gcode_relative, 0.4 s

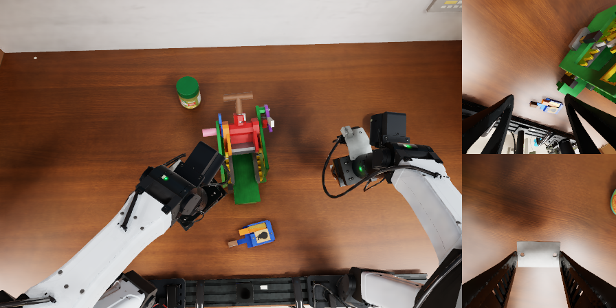R 290 -269 75, 25 7 -97, 22 -97 -1, 61. L 205 100 115, 12 -11 -99, 62 -76 17, 73. Camera 67 31 785, 36 0 -93, -2 -100 -1

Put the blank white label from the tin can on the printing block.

T1 G91 G1 X-25.8 Y37.9 Z0.7 A0.2 B0.0 C0.2 S56.4
T2 G91 G1 X-0.4 Y0.2 Z-0.2 A0.0 B-0.1 C0.3 S72.9
